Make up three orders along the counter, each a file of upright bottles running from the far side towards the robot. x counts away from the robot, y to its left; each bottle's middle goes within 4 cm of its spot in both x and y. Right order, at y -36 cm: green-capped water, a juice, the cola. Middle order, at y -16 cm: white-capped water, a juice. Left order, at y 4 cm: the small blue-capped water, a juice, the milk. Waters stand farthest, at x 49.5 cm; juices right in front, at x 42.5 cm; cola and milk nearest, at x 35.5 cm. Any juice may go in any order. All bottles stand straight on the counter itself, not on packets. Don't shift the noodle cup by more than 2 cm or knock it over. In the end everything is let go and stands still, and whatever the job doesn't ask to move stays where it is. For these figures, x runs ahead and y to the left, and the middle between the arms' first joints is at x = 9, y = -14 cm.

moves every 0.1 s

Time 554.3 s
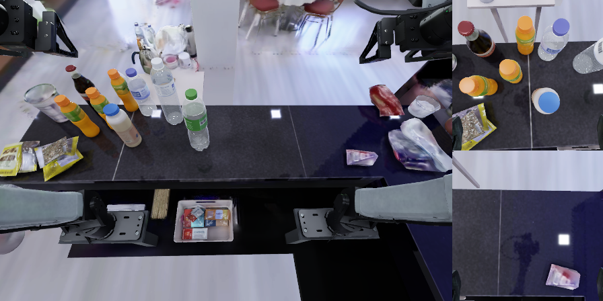C559 R586560345498587549600499504098 L411559342502586552600498498098

L502505498502500500471
L503511497504500500471
L508523491509500500486
L512531485514499500500
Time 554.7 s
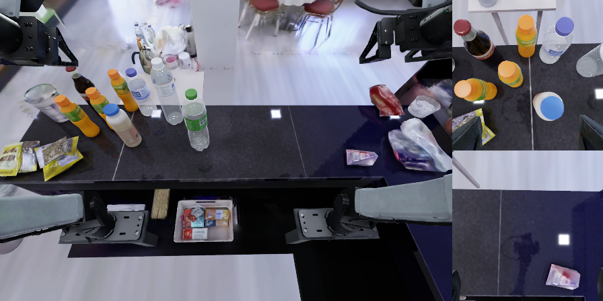C559 R586560345498587549600499504098 L411566341501582557600499499070

L519545477518499499500
L522553475520499499500
L520554476518498499500
L516550479516497498500
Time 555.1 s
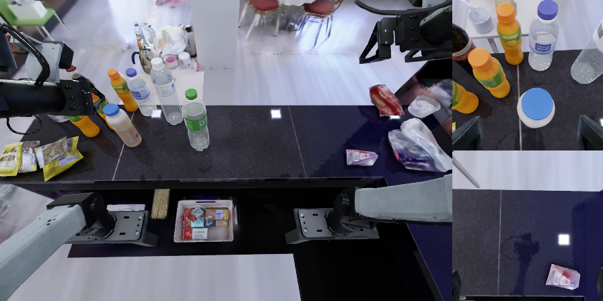C559 R586560345498587549600499504098 L418581335503568573600500496070

L509534486512496498500
L504523491507496499500
L500508497504496499500
L499501499503497500500
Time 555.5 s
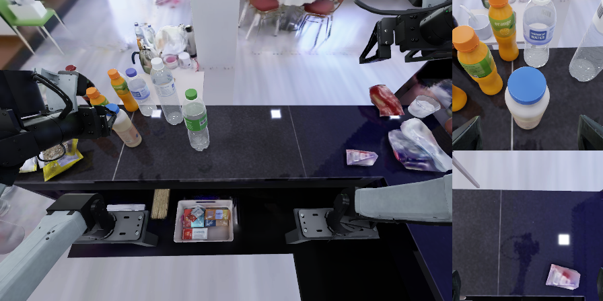C559 R586560345498587549600499504098 L421592331502560580600499498070

L499497500503498500500
L499496501
L500496501
L500497501
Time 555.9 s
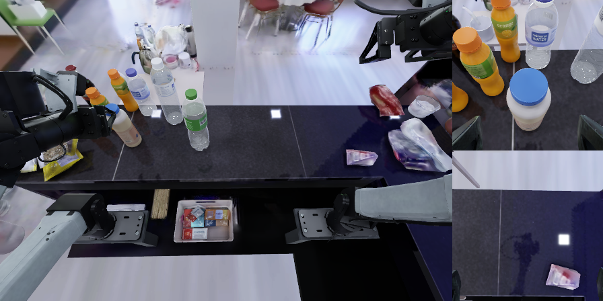C559 R586560345498587549600499504098 L421591331501559581600500499070

L500498500
hold
hold
hold
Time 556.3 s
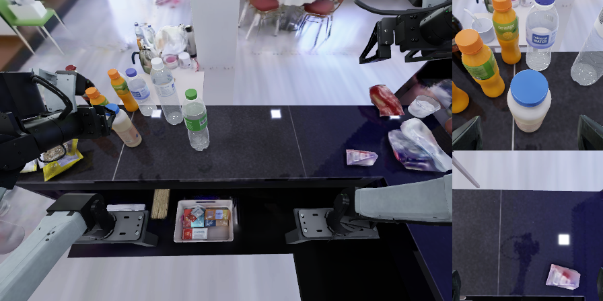C559 R586560345498587549600499504098 L421591331501558581600500499070

hold
L500502503498500500500
L500505506
L500512515494500500500
L501520521491500500500
L501526525489500500500
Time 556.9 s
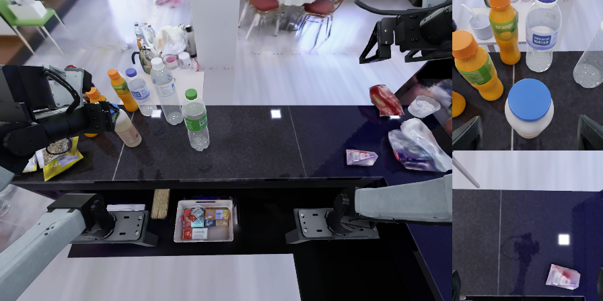C559 R586560345498587549600499504098 L421593335501561579600499499070

L501525525491500500500
L500519518494500500500
L500514512495500500500
L500508505497500500500
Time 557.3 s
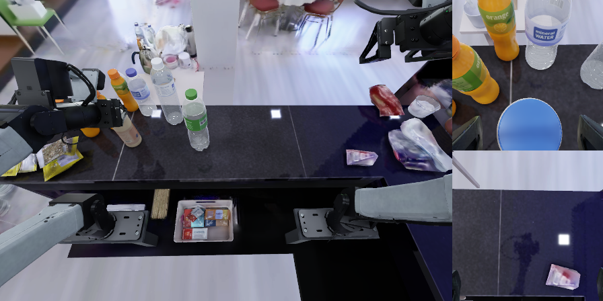C559 R586560345498587549600499504098 L421601342501568573600499499070

L500503503
L500501501
hold
L500501501499500500460
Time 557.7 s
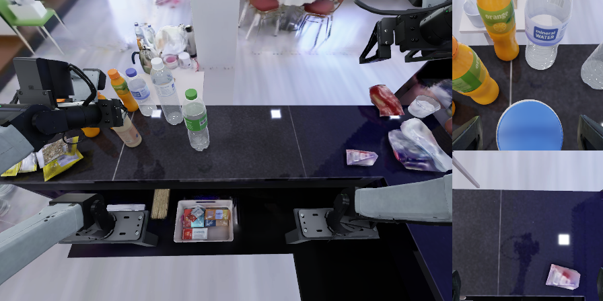C559 R586560345498587549600499504098 L421601343501568573600499499059

L500501501499500500460
L500501501499500500460
L500500501500500500463
L500499500500500500463
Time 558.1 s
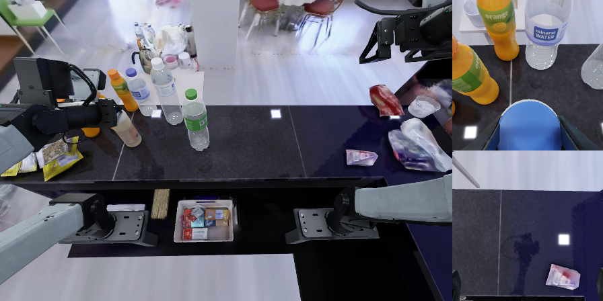C559 R586560345498587549600499504098 L421601343501568573600499499038

L500499500500500500463
L500489503501500500490
L500479505503500500490
L500465506504500500490
L500455507506500500490
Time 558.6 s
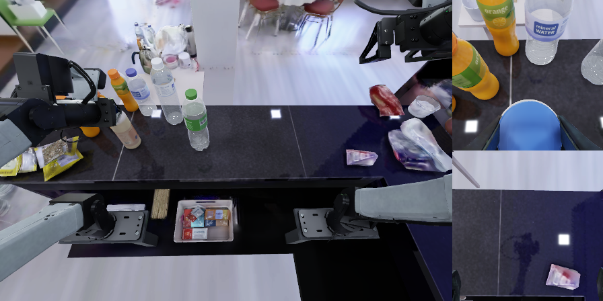C559 R586560345498587549600499504098 L421601342501572570600499500038

L500460506506500500490
L500467505505500500490
L500476504504500500490
L500478505505500500490
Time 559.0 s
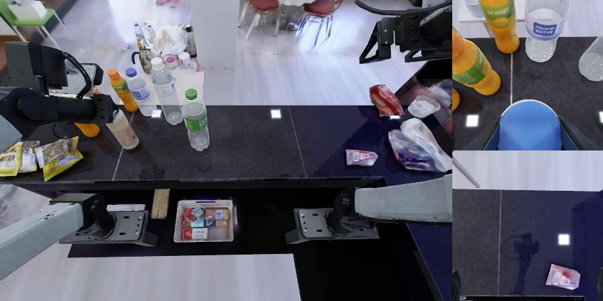C559 R586560345498587549600499504098 L421598341501574568600499500038

L500475508507500500490
L500475508508500500490
L500475508508500500490
L500475508508500500490
L500478507507500500490
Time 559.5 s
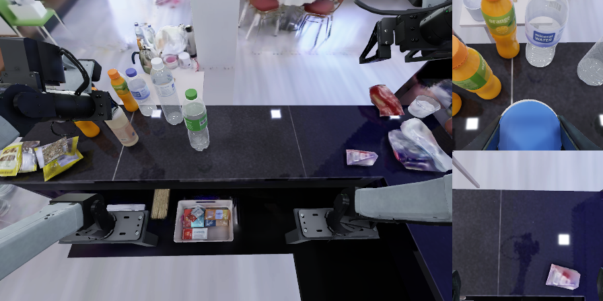C559 R586560345498587549600499504098 L421595342501572570600499500038

L500485504505500500490
L500491502503500500490
L500495501
L500497501
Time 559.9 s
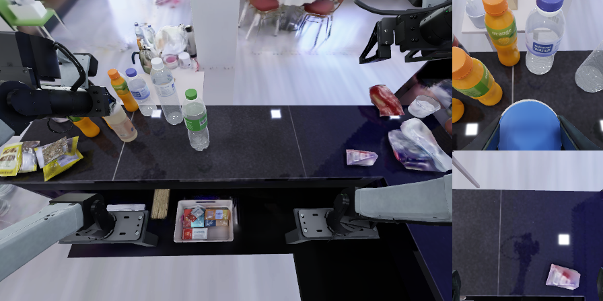C559 R586560345498587549600499504098 L421592343501570572600499500038

hold
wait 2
L505496499500502500490
L511493498500505500490
L529489495500511500490
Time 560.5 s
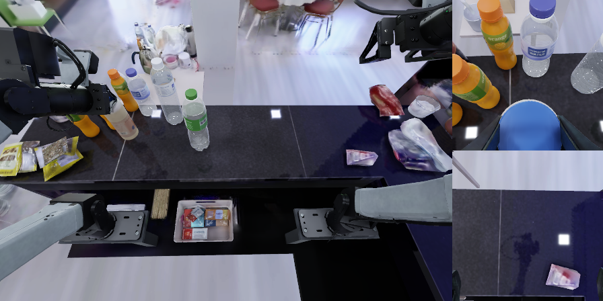C559 R586560345498587549600499504098 L422591343502569573600499498038

L544487491499516500490
L556503486497521500490
L560519484496522500490
L552531484495521501490
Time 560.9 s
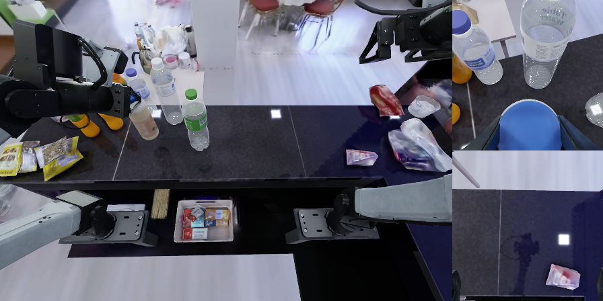C559 R586560345498587549600499504098 L444587340523567571595499470038

L543540484493520502490
L525553485491514504490
L515558487491510504490
L507544492494506503490
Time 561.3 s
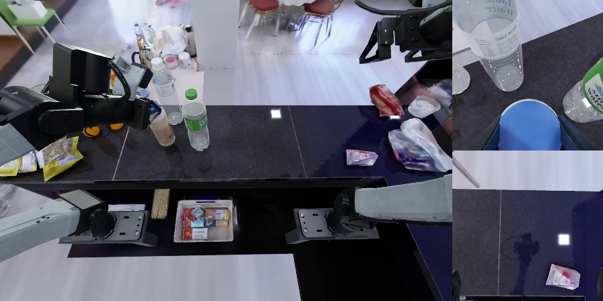C559 R586560345498587549600499504098 L453595339531567567591499459038

L504529496496505502490
L503520497497504501490
L502520494496504502490
L500524492494503503490
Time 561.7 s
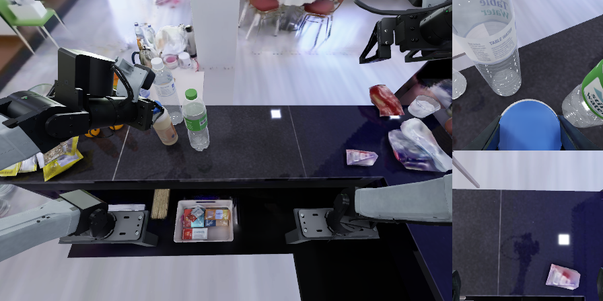C559 R586560345498587549600499504098 L454595340533565569591499458038

L499524492494503503490
L499525492494503503490
L499525492494503503490
L499520493495503503490
L500511496497502502490
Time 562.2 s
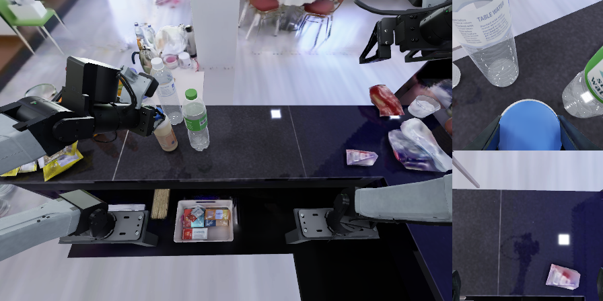C559 R586560345498587549600499504098 L454600338533568565590499456038

L500505498
L499503499
L499503499
hold
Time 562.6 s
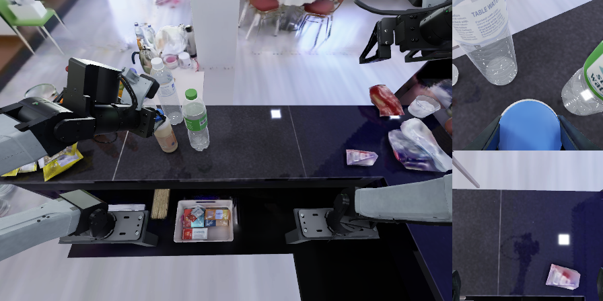C559 R586560345498587548600499504098 L454601338533569565589499455038

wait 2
L500502500
L500504500
L499504500
L500503500
L500503500500499500532
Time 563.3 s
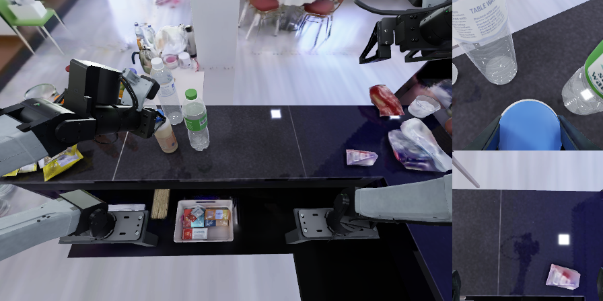C559 R586560345498587548600499504098 L454601338533569564589499455038

L499503500500499500532
L499503500499499500527
L498505498
L498505498
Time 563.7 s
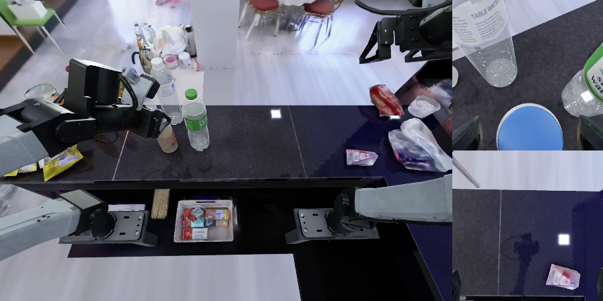C559 R586560345498587548600499504098 L454601338534568565589499455069

L499505498
L499504499
L497499495
L495495491
